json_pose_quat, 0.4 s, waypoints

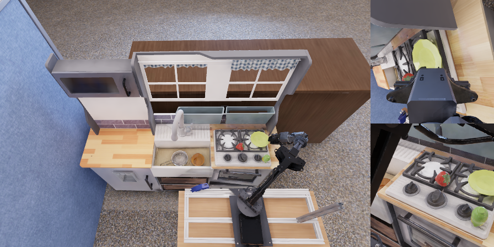R 324 -154 60, 26 65 -71, -26 -66 -70, 20. Camera -212 242 1057, 53 5 -84, 4 -100 -3
{"arm": {"position": [0.324, -0.154, 0.060], "rotation": [0.372, -0.909, 0.171, -0.074], "gripper": 0.020}}

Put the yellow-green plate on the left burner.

{"arm": {"position": [0.325, -0.160, 0.050], "rotation": [0.379, -0.905, 0.179, -0.075]}}
